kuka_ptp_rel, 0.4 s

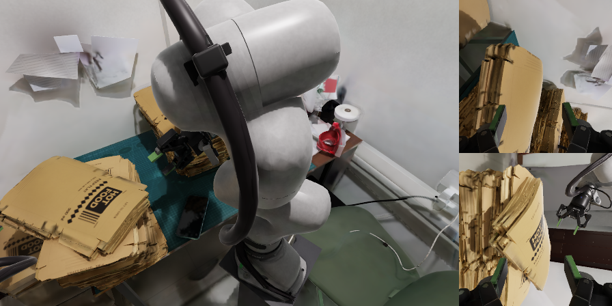R joints -74 -22 39 -160 68 81 122, 329 -247 247, 21 92 -32, 8 31 95, 76. L joints -25 -11 13 -149 -125 143 58, 523 111 258, 66 -66 -36, 26 -26 93, 74. Camera -122 4 795, 42 -55 -72, -79 -61 0

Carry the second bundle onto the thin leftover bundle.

R: PTP_REL {A1 -0.38, A2 -0.13, A3 0.45, A4 0.09, A5 0.15, A6 -0.08, A7 -0.11}
R: GRIP(75.9)
L: PTP_REL {A1 0.00, A2 0.02, A3 0.01, A4 0.03, A5 0.14, A6 -0.02, A7 -0.17}
L: GRIP(73.5)
